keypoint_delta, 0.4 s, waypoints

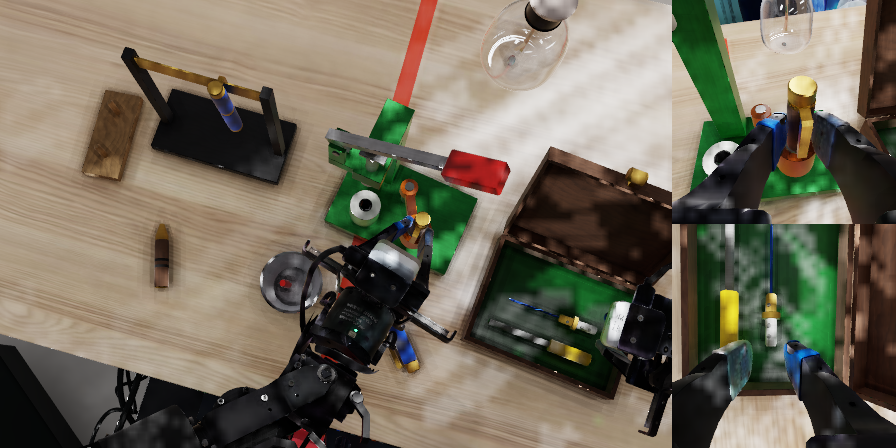R 285 768 57, -43 86 27, 35 -12 93, 20. L 83 715 157, 51 25 82, 85 0 -53, 15. Camera 818, 0 98 22, 100 0 0

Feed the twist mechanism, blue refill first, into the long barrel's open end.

R494524505499501498504500506 L499500500517500490482500512
